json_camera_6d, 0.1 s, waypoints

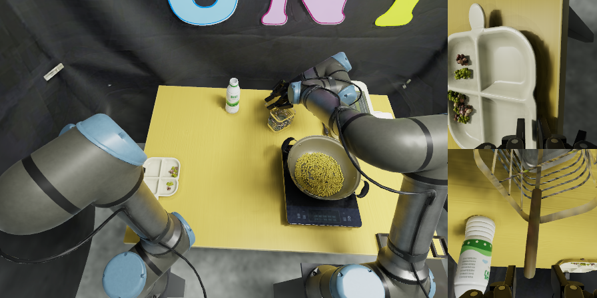R 188 -190 1075, -76 41 51, 13 86 -49, 39. L -337 86 1049, 49 45 75, -87 23 43, 16. Camera 986, 2 -50 -87
{"right": {"position": [0.188, -0.190, 1.075], "rotation": [0.642, 0.306, 0.702, 0.128, 0.861, -0.492], "gripper": 0.039}, "left": {"position": [-0.337, 0.086, 1.049], "rotation": [-0.018, 0.865, -0.502, -0.872, 0.231, 0.431], "gripper": 0.016}}

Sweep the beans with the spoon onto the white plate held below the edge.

{"right": {"position": [0.190, -0.190, 1.075], "rotation": [0.648, 0.309, 0.697, 0.127, 0.858, -0.498], "gripper": 0.041}, "left": {"position": [-0.338, 0.086, 1.049], "rotation": [-0.008, 0.866, -0.500, -0.872, 0.239, 0.427], "gripper": 0.016}}
